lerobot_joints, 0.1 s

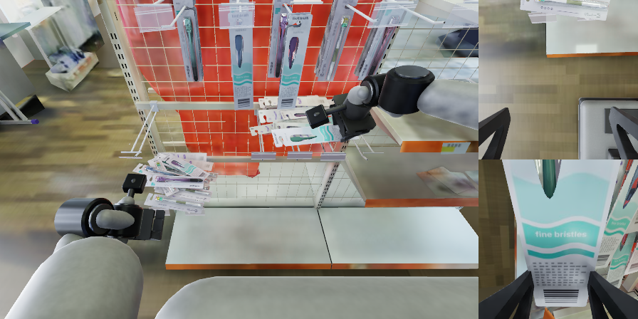R joints -51 58 -54 -115 -25 36 -67, 552 -206 900, 31 -5 -95, 94 18 30, 46. L joints 34 34 29 -149 52 85 19, 360 309 755, 44 8 -89, 0 -100 -9, 89. Torso joints 701. Base. Camera 64 59 1297, 70 0 -72, 0 -100 0
{"right_j1.pos": -50.8, "right_j2.pos": 57.9, "right_j3.pos": -53.7, "right_j4.pos": -115.5, "right_j5.pos": -24.7, "right_j6.pos": 35.6, "right_j7.pos": -67.4, "right_grip.pos": 51, "left_j1.pos": 33.9, "left_j2.pos": 34.2, "left_j3.pos": 29.3, "left_j4.pos": -149.2, "left_j5.pos": 52.4, "left_j6.pos": 84.7, "left_j7.pos": 19.3, "left_grip.pos": 99, "t1.pos": 701.3, "forward.pos": 0.0, "left.pos": 0.0, "turn_left.pos": 0.0}

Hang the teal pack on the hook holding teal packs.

{"right_j1.pos": -50.8, "right_j2.pos": 55.8, "right_j3.pos": -54.9, "right_j4.pos": -119.2, "right_j5.pos": -24.6, "right_j6.pos": 42.9, "right_j7.pos": -65.4, "right_grip.pos": 49, "left_j1.pos": 33.9, "left_j2.pos": 34.2, "left_j3.pos": 29.3, "left_j4.pos": -149.2, "left_j5.pos": 52.4, "left_j6.pos": 84.7, "left_j7.pos": 19.3, "left_grip.pos": 99, "t1.pos": 701.3, "forward.pos": 0.1, "left.pos": 0.0, "turn_left.pos": 0.0}
